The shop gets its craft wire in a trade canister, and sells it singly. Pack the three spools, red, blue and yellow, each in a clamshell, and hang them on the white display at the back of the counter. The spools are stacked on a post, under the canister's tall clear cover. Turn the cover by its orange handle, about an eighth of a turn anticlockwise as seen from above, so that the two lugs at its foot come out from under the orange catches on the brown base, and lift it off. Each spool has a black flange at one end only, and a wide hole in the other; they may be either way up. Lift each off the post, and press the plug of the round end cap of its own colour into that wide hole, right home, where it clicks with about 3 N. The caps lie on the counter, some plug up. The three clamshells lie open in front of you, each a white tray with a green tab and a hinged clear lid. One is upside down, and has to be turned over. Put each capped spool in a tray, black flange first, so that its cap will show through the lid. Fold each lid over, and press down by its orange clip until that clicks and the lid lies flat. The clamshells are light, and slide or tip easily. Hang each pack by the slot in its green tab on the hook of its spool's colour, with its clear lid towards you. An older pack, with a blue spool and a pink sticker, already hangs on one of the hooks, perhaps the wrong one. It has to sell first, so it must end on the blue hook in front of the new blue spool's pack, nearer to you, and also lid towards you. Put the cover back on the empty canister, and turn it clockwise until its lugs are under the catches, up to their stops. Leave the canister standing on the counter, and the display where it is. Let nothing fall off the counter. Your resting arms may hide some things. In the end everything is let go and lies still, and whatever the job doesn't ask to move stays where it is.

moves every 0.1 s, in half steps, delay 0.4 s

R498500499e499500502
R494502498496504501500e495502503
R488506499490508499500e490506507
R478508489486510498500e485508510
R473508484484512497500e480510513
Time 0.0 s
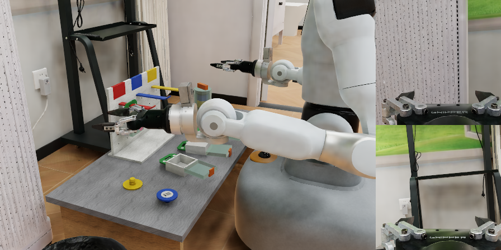C523 R526593651413499550550509586101e672596572 L440588473401506515515503599102e602596438

R472514475481512494500e475512515
R474518467479512492500e472512517
R474518459481512488500e469512520
R479522450482512484500e467512521
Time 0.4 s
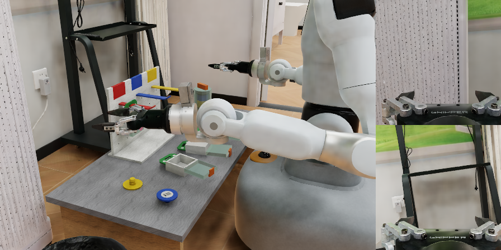C523 R524595651418505556556515581101e670597573 L440588473401506515515503599102e602596438

R483520443484510483500e467512521
R490518436487508481500e467512521
R498514437490508478500e467510521
R504508438494506477500e467510521
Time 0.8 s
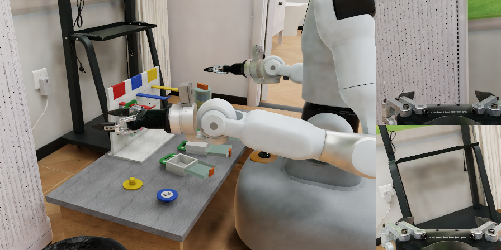C523 R521601646426521564567521571101e664599576 L440588473401506515515503599102e602596438

R507500442497502480500e469508520
R509498448501502482500e474506517
R512494458503502482500e477504516
R509492463502500486500e480504513
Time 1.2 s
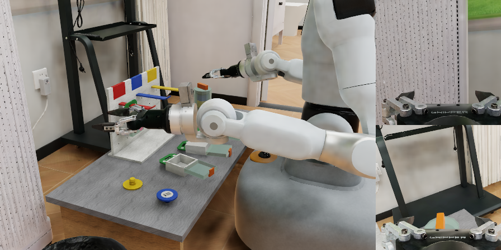C523 R522606636436538567576515563101e658601580 L440588473401506515515503599102e602596438

R508490473503498490500e486502511
R505494485502498494500e494500507
R500498492e497500503
R499498498
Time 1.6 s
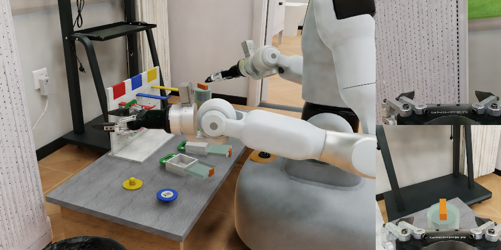C523 R525607627444546569579504561101e653602584 L440588473401506515515503599102e602596438

hold
hold
hold
R489510516500500500460
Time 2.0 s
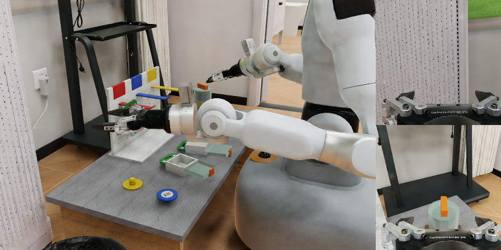C523 R526606625446547569579500562101e651602585 L440588473401506515515503599102e602596438

R476520531500500500460
R466530552502502501460e477494551
R460536563502502501469e471492562
R467530557502500499481
R474524545501502498490
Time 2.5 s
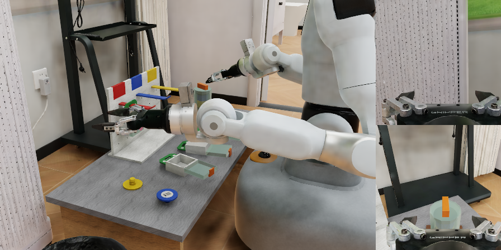C523 R524607626445547569578500562082e650602586 L440588473401506515515503599102e602596438

R477520535
R478520531e484492535
R488512519e493492531
R497502510
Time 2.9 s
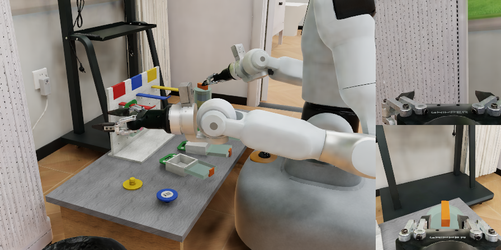C523 R517613636445547569578500562043e646601595 L440588473401506515515503599102e602596438

hold
hold
hold
hold
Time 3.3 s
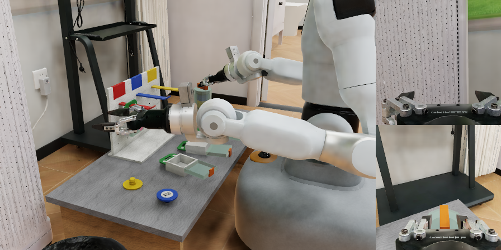C523 R514615641446547570579500561042e643600599 L440588473401506515515503599102e602596438

hold
R500502500500500500464
R500502500500500500464
R500502500500500500475
R500502500500500500491
R500502500500500500491
R500502500500498500491
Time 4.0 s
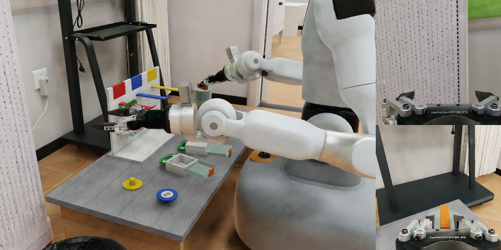C523 R514616641446547570579500561023e643600600 L440588473401506515515503599102e602596438

R498502499500488500490 L516510515498500491500
R498502499500478500490 L530518532497502482500
R501502498500472500490 L555526560494504471500
R502502499501468498490e557444583 L572534575492504462500e500494485
R502504499501466498490e556432592 L567522576495506467500e489494480
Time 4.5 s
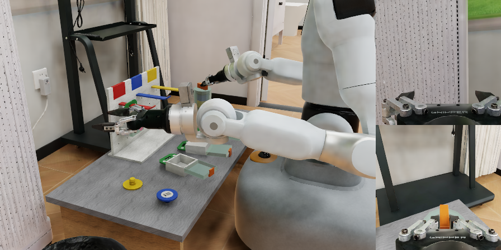C523 R514616641445547569578500563016e644599601 L441588473401507515515503599102e603596438

R503504497501464498490 L554514566493508475500
R503504497501466498490 L543516552494504477500
R505504497501466498490 L541514552495504480500
R505504497501466498490 L546520555490508478500
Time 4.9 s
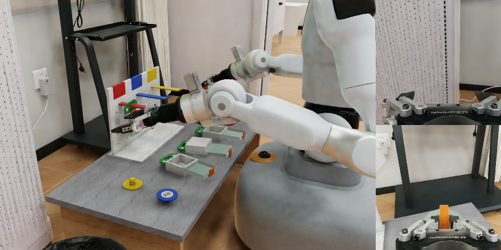C523 R513616641432546556564501577016e653592613 L452596484406530515517504598102e603595436

R504504499501466498490 L554524564493506475500e385446429
R504504499501468498490 L557524567491506474500e385458460
R504504499501468498490 L562526574493508475500
R504504499501470498490e508438542 L566528580493508475500
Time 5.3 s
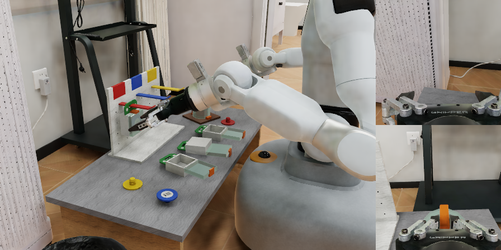C523 R513616640420546538543500590016e662578627 L461601494413547515519504598102e591590424

R504504501499474498490e502446534 L573532584495508474500e419508543
R504504501501484498490 L564528579498508479500e437512544
R502504501 L552524565498506485500
R501504498 L546524555498504487500
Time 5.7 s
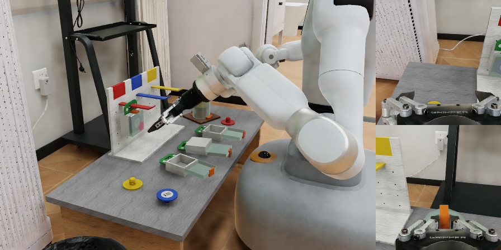C523 R513615639413546518520500598016e667565636 L474608506425565514523505597102e571584418

R501504498 L544522550497504489500e415458498
R502504499 L539520545497504491500e306352466
R502504499 L524514526490504497500e299326495
R502504499 L531518530493504496500
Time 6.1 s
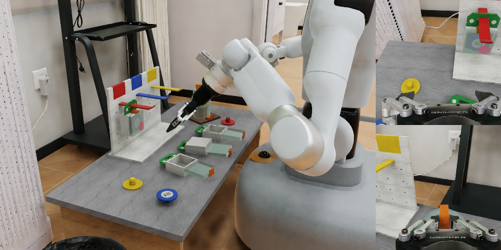C523 R513616639412546510511500599016e667559639 L486614519436575515527503596102e558584426

R502504499 L531520530493504496500
R502504499 L553530555496506493500e402422586
L571538577497508491500
L578544583497510491500
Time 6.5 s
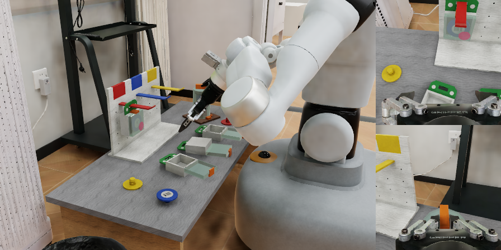C523 R513616639412546510511500599016e667559639 L495618529442580517529500596102e531565427

L574544580497508491500
L557534561496506493500e467480605
L538524547497504497500e478482581
L514510523
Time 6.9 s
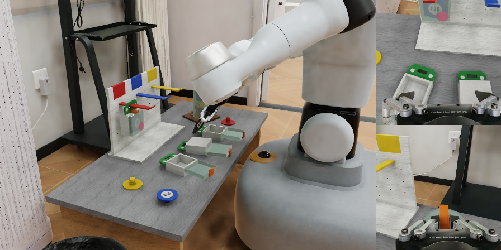C523 R513616639412546510511500599016e667559639 L508625541449584517532500595102e513551444

L505504506
hold
hold
hold
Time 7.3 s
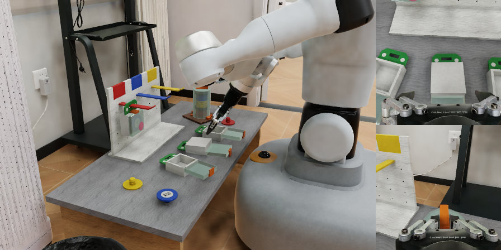C523 R513616639412546510511500599016e667559639 L519631553453587518535500594102e507549462

R501492498 L491518503
R501480498 L483534509
R498448499 L477552514e497496518
R496414501 L476562518e496496522
R487378500502500507490 L472552510
R487364500502500507490 L477540506
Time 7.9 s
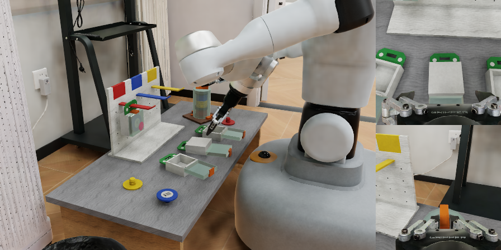C523 R513616639412547510511500599016e667558640 L518633554453587518535500594102e507549464

R485362500502500507490 L484534506
R487366502504500507490 L486532506e496492513
R480392511504500507490 L493520504e493484517
R475416520504500507490e484460520 L495506503
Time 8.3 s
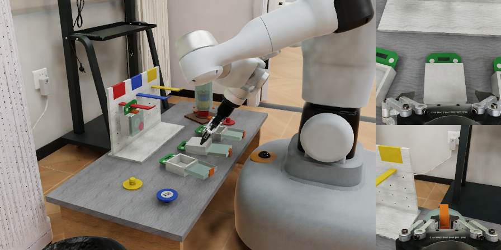C523 R515604639414550510512501599016e668551643 L513643557453587517535500594102e507549467

R457446546502504507490e467488520
R444468569503508505490
R428484589501512504490 Le492478512
R414484600500512508490e423558507 Le489474516
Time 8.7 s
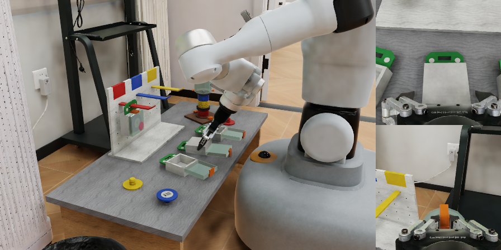C523 R513585640414550510512501599016e667544646 L511648557453587517535500594102e506549469

R428516583500510508490e436538506 L496496501
R449550560500508506490
R474594524
R487608509 Le492476512
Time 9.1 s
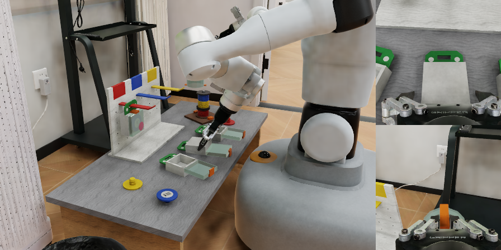C523 R504585653415550515517500599016e659549648 L511648558453587517535500594102e506547470

R494604500 Le491472516
R494592500
R491558502e488522490
R493536502
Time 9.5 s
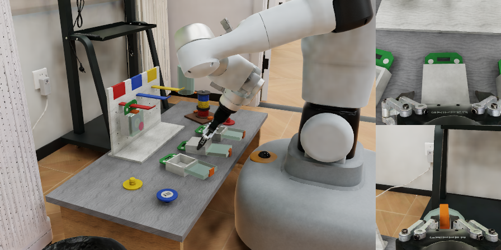C523 R496600663414548519521500598016e651557647 L511648557453587517535500594102e505546471

R489504503
R494502500 Le495484511
Le495486509
hold
